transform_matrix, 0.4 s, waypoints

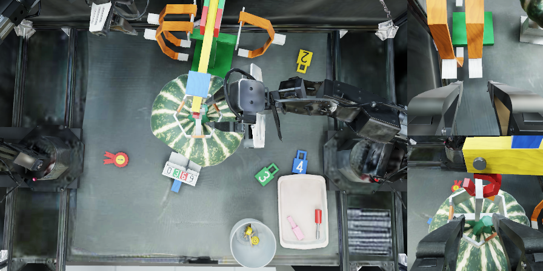R 94 -15 316, -3 85 -52, 100 3 -1, 35. L 345 178 192, -11 -52 -84, -98 20 1, 32. Camera 0 -2 853, 9 0 -100, 1 -100 0
right matrix: -0.010 1.000 -0.026 0.094 0.521 0.027 0.853 -0.015 0.854 -0.005 -0.521 0.316; gripper: 0.035
left matrix: -0.161 -0.980 -0.114 0.345 -0.828 0.197 -0.525 0.178 0.537 0.010 -0.844 0.192; gripper: 0.032

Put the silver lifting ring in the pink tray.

right matrix: 0.002 1.000 -0.014 0.094 0.479 0.011 0.878 -0.009 0.878 -0.009 -0.479 0.332; gripper: 0.036
left matrix: -0.161 -0.980 -0.113 0.345 -0.828 0.197 -0.525 0.178 0.537 0.009 -0.844 0.192; gripper: 0.033
